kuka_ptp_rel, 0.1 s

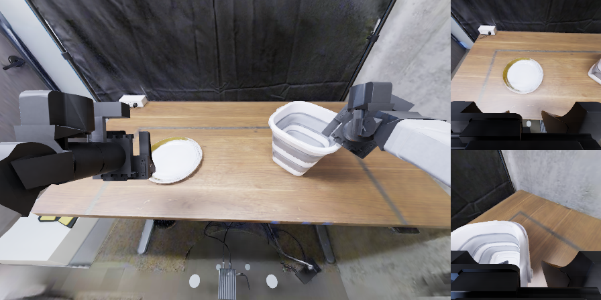R joints -3 103 87 -26 28 34, 480 -333 172, 63 -51 -58, -70 -70 -16, 74. L joints 1 74 72 -42 0 0, 336 255 213, 72 0 -69, 2 -100 1, 74. Camera 100 25 544, 68 3 -73, 2 -100 -2

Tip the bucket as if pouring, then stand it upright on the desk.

R: PTP_REL {A1 0.00, A2 -0.27, A3 -0.49, A4 0.62, A5 0.00, A6 0.02}
R: GRIP(28.4)
